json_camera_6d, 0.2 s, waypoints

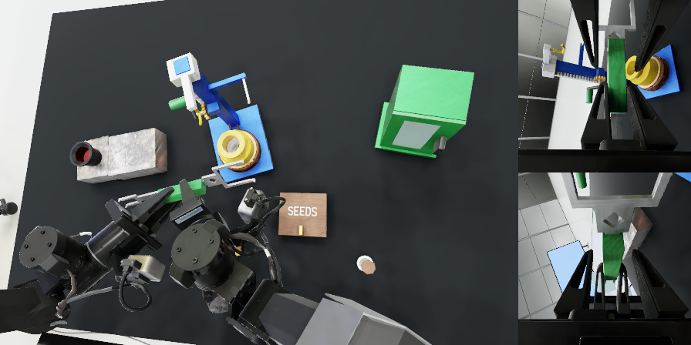R -112 32 558, -38 -65 66, 31 58 76, 40. L -146 39 565, 74 -65 19, 31 57 76, 18. Camera 703, -23 -18 -96
{"right": {"position": [-0.112, 0.032, 0.558], "rotation": [0.870, -0.492, 0.017, 0.311, 0.577, 0.755], "gripper": 0.040}, "left": {"position": [-0.146, 0.039, 0.565], "rotation": [0.597, 0.501, -0.626, 0.313, 0.573, 0.757], "gripper": 0.018}}

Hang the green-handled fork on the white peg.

{"right": {"position": [-0.112, 0.032, 0.558], "rotation": [0.869, -0.494, 0.015, 0.313, 0.574, 0.756], "gripper": 0.000}, "left": {"position": [-0.146, 0.040, 0.565], "rotation": [0.597, 0.501, -0.626, 0.313, 0.573, 0.757], "gripper": 0.000}}
